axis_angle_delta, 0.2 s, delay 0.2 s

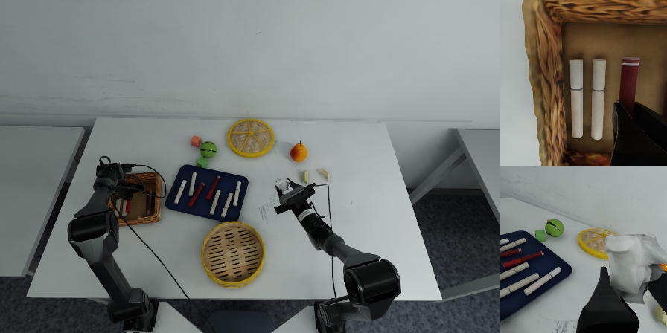R 376 -156 182, 87 43 -23, 47 -87 16, 43. L 389 422 58, 11 10 -99, 15 -99 -8, 13. Camera -103 -31 1045, 54 -1 -84, 1 -100 2

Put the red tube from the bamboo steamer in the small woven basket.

right gripper: 3.8
left position: -0.1 0.2 -2.2; rotation: 0.02 0.35 0.94 0.6; gripper: 0.0
